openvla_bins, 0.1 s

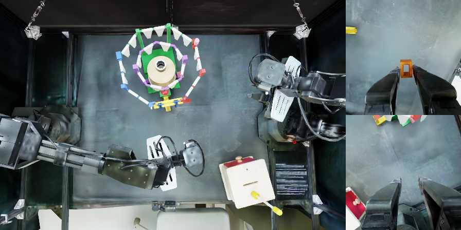R 225 -70 561, -45 -12 89, 34 -94 5, 24. L -23 134 652, 16 0 99, 30 95 -5, 17. Camera 857, 2 -9 -100

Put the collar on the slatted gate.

130 129 129 128 124 130 97 128 124 126 127 129 130 0
